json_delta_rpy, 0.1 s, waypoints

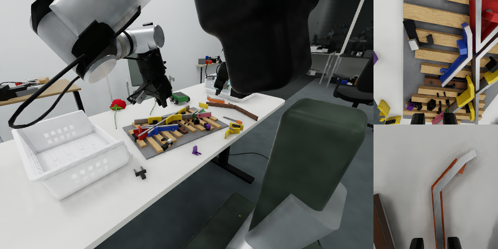R 364 -446 68, 24 8 -97, 26 -96 -1, 25. L 240 116 190, 0 -25 -97, 100 1 0, 19. Camera -295 509 447, 62 -62 -48, -70 -71 0

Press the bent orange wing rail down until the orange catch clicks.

{"right": {"position": {"x": 4.1, "y": -2.6, "z": -1.7}, "rotation": {"roll": -0.5, "pitch": -0.5, "yaw": 3.0}}, "left": {"position": {"x": 0.0, "y": 1.6, "z": 0.0}, "rotation": {"roll": -0.2, "pitch": -0.1, "yaw": 0.0}, "grip": 0.21}}
